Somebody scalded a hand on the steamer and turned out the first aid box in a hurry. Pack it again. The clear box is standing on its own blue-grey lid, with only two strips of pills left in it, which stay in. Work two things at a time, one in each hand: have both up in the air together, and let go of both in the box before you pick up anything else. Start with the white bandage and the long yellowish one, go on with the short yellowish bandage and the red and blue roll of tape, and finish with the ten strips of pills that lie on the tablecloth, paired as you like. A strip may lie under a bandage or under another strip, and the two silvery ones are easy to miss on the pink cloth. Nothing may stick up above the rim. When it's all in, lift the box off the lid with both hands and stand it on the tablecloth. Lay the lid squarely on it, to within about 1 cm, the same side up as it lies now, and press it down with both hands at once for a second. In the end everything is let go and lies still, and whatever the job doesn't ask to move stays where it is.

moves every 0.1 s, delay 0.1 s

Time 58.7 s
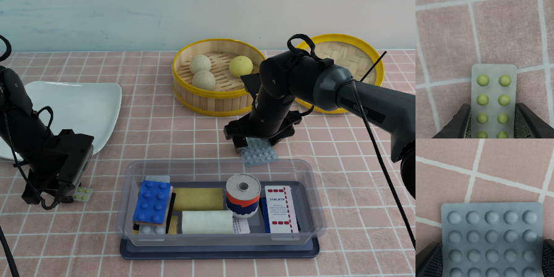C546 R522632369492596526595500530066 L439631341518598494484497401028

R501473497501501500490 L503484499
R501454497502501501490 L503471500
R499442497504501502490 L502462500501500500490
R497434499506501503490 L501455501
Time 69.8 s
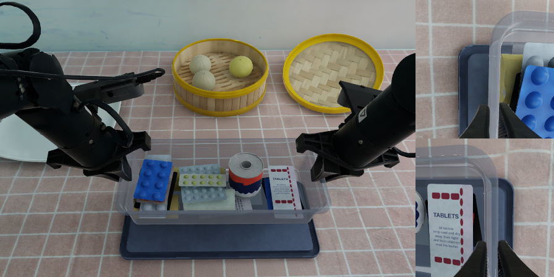C546 R540609335475594522597524503006 L467608336527593523596472500006

R498503558 L500503556
R498503559 L500503558
R498504559498501500494 L499503557
R498511548 L500511546
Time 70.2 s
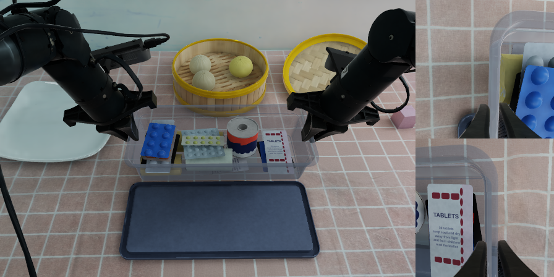C546 R540608356475594522597525503006 L467608357527593524596472499006

R499518537 L500518535497500500496
R499526519 L500526517497499500496
R499529507 L500529506497499500496
R499527501 L501526500
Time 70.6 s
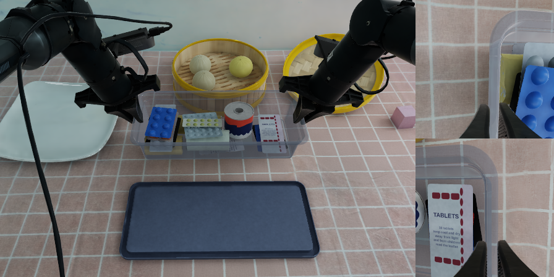C546 R540613368475594522597525503006 L466612369527593523596472500006

R499524500 L501523499
R500521499 L501520498
R500518498 L501517497
R500514498499501501523 L501513497498500499523
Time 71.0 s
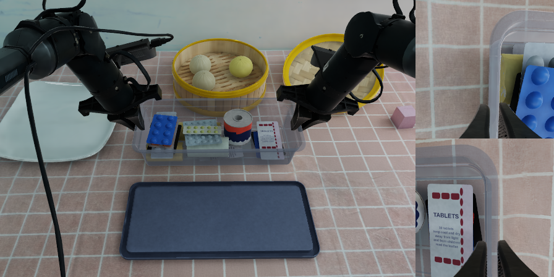C546 R540617368475594522597524503006 L466617370527594523596473500006

R500512498499501501523 L501511497498500499523
R500511497498500500515 L502509497498500499515
R502514494496500498500 L501509497
R504517492495500497500 L501509497
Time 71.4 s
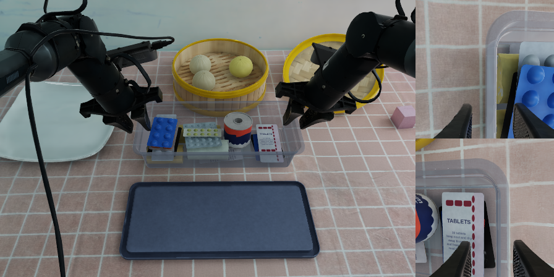C546 R539616370472593525596528503027 L467618370527593523596472498027

R504517492495500497500 L501509497
R503516492496500497500 L500508497
R505506491496500498500 L498497496
R506495491497500498500 L496487495
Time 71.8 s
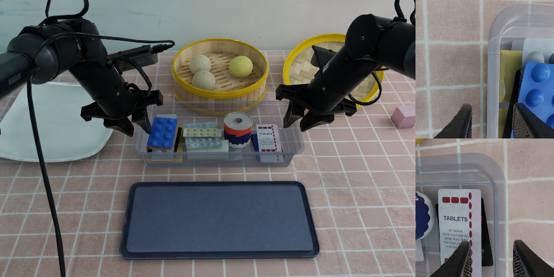C546 R539618369473593523596527502027 L467619369528594522596472499027

R507480487 L493475490
R509469483 L491465484
R505472465499499500528 L495469465499500499527
R500481448498499502528 L500479448498500499527
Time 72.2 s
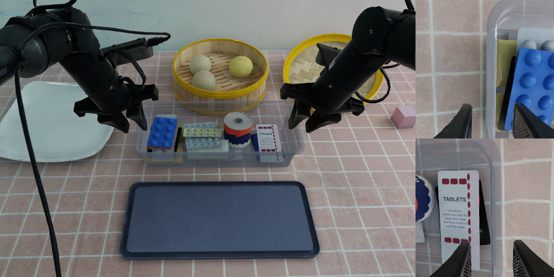C546 R540614365474594521596526502027 L466615367528594521596472499027

R493495433494497506514 L505493433494502495514
R486503428492496510500 L510500429492504490500
R484513434492495512500 L511511433491506488500
R486521441492494512500 L510520439492506488500
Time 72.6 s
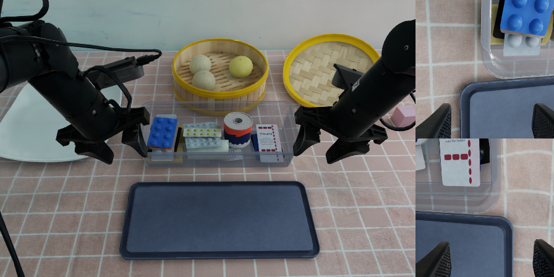C546 R540611342468594512595532501055 L466612343534593512594465500054

R490523457495495509500 L505522456495504491500
R493521470498497507500 L502520470498503494500
R495511486501499504500 L501509487500501497500
R496502496502499502500 L500501496
